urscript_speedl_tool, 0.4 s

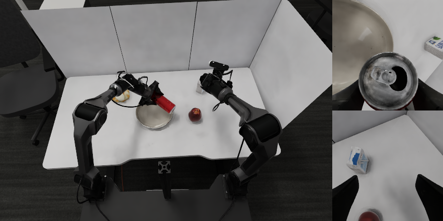R 227 731 605, 34 72 61, 89 -3 -46, 82. L -66 839 596, 60 79 13, 60 -55 58, 57. Camera 953, -2 85 53, 100 3 0

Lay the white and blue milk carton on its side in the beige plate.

speedl(in_tool([-0.039, -0.104, 0.098, -0.05, 0.05, 0.02]), a=5) # right
rq_move(45) # right
speedl(in_tool([0.009, -0.077, -0.016, 0.12, -0.04, -0.71]), a=5) # left
rq_move(122) # left
